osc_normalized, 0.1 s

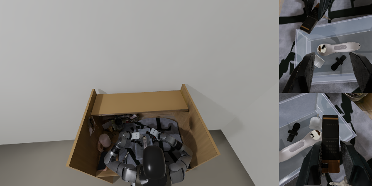R 310 -19 143, 45 61 -65, 87 -46 16, 24. L 265 81 174, 17 -70 -69, -98 -2 -21, 50. Camera -93 65 1111, 69 2 -72, 1 -100 -2

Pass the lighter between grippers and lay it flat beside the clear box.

[-0.037, 0.031, 0.007, -0.015, -0.011, 0.106, 1.00, 0.000, -0.005, 0.004, -0.001, 0.000, -0.019, -0.23]
